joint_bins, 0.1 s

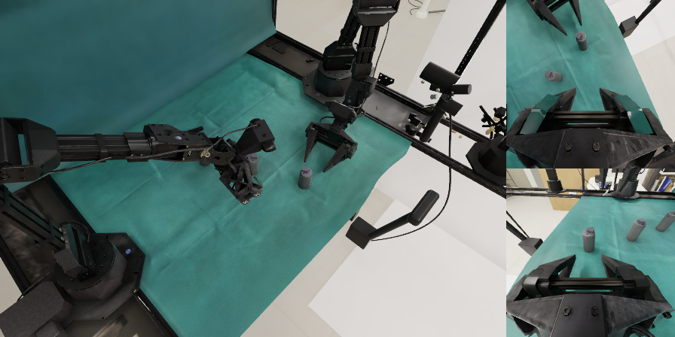R joints 48 20 61 43 -63 -6, -178 -134 37, -12 93 -34, 99 13 0, 59. L joints -18 -5 32 -7 31 13, -136 84 131, -22 -47 -85, -90 43 0, 53. Camera -445 408 775, 42 -44 -80, -73 -69 0

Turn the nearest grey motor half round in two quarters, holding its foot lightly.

128 128 128 128 128 128 204 128 137 115 128 133 130 183
